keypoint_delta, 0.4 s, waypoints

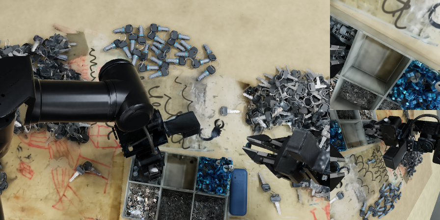R 192 903 164, -72 58 38, 46 0 89, 17. L -29 1031 124, 12 93 -35, 34 -37 -86, 16. Camera 1073, 0 96 27, 100 0 0

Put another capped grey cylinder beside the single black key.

R500500500508500515492500485 L500511497498503505501499498
